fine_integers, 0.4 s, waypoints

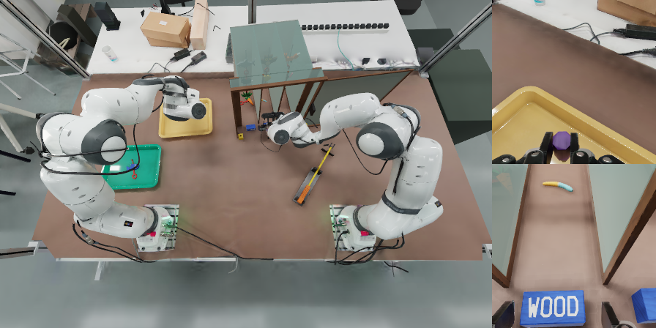R 564 -106 19, 62 6 -78, 10 -100 0, 80. L 653 407 134, 60 49 -63, 64 -77 1, 17. Camera -33 28 1051, 32 1 -95, -1 -100 -2
56393,-10624,1861,-29341,-1427,-10288,8032,65341,40682,13357,-24507,-8983,-11713,1733

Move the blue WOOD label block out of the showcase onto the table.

56336,-10248,1788,-29316,-1495,-10224,8003,65360,40672,13335,-24501,-8977,-11716,4
